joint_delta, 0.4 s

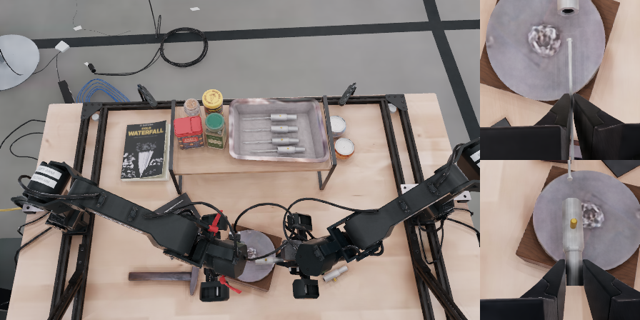R joints 25 95 57 -16 16 19, -129 -70 104, 1 62 -79, 100 0 2, 12. L joints -21 107 81 -47 -7 -20, -130 64 111, 1 -32 -95, -100 -1 -1, 2. Camera -296 31 1046, 42 -1 -91, -3 -100 0

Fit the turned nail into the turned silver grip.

R499504508504500502488 L502514519492501499498
